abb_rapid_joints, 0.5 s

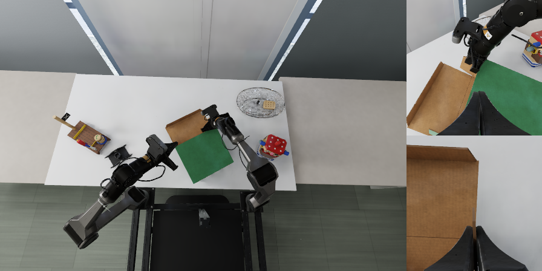R joints 32 105 -83 2 43 -6, 406 -56 166, 43 25 -87, 57 -82 5, 2. L joints -42 50 -60 -6 43 2, 206 102 370, 63 -60 -49, -69 -72 -1, 0. Camera 0 0 1108, 32 -2 -95, 3 -100 3
T_ROB_R: MoveAbsJ [32.1,105.4,-83.3,1.9,42.7,-6.3], vmax, fine, tool0;
T_ROB_R: g_MoveTo 2.3;
T_ROB_L: MoveAbsJ [-42.4,50.0,-59.9,-5.8,43.4,2.4], vmax, fine, tool0;
T_ROB_L: g_MoveTo 0.0;

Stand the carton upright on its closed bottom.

T_ROB_R: MoveAbsJ [31.4,91.6,-68.9,-2.3,15.0,-0.9], vmax, fine, tool0;
T_ROB_R: g_MoveTo 0.0;
T_ROB_L: MoveAbsJ [-42.8,49.6,-60.4,-4.8,41.9,1.0], vmax, fine, tool0;
